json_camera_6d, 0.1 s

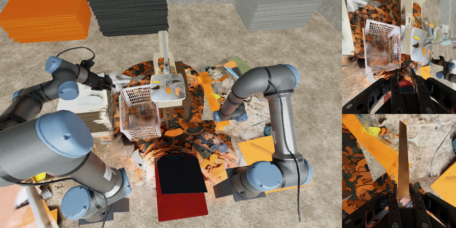R 484 -12 1379, 13 32 94, 85 45 -27, 30. L -343 -154 947, 49 17 86, 84 -37 -40, 31. Camera 934, 0 -50 -86
{"right": {"position": [0.484, -0.012, 1.379], "rotation": [0.511, -0.833, 0.214, 0.849, 0.451, -0.274], "gripper": 0.030}, "left": {"position": [-0.343, -0.154, 0.947], "rotation": [-0.251, -0.914, 0.318, 0.837, -0.370, -0.403], "gripper": 0.031}}

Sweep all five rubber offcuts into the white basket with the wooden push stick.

{"right": {"position": [0.397, -0.057, 1.333], "rotation": [0.411, -0.877, 0.247, 0.904, 0.359, -0.231], "gripper": 0.000}, "left": {"position": [-0.343, -0.154, 0.947], "rotation": [-0.250, -0.915, 0.317, 0.837, -0.369, -0.404], "gripper": 0.031}}
